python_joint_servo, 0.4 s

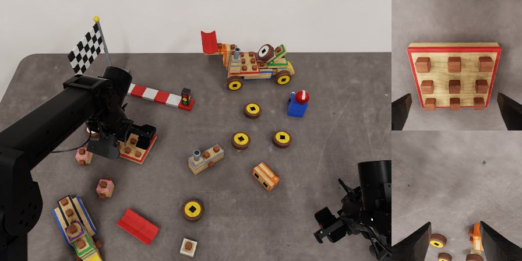R joints 0 57 41 -48 0 151, 238 -308 107, 42 -1 -91, -43 88 -21, 49. L joints -18 127 107 -53 1 -174, 475 151 54, 24 -10 -97, 41 91 1, 86. Camera 19 -5 714, 58 -3 -81, -4 -100 0
right.servo_j([0.006, 0.995, 0.716, -0.831, 0.004, 2.644])
right.gripper.move(0.049)
left.servo_j([-0.321, 2.223, 1.865, -0.920, 0.012, -3.029])
left.gripper.move(0.086)

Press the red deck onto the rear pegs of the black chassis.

right.gripper.move(0.050)
left.servo_j([-0.321, 2.243, 1.866, -0.905, 0.015, -3.030])
left.gripper.move(0.088)
